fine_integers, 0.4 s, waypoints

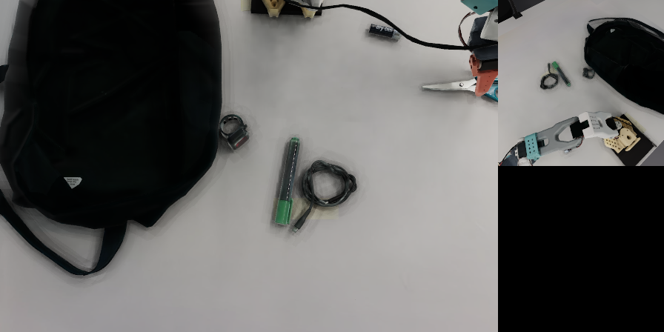R 121 275 14, 12 29 -95, -99 -4 -14, 31. Camera 380 -23 534, -20 -5 -98, -6 100 -4
12132,27500,1359,-20683,19503,1585,3053

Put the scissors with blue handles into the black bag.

12259,27661,1140,-20585,19429,1640,0
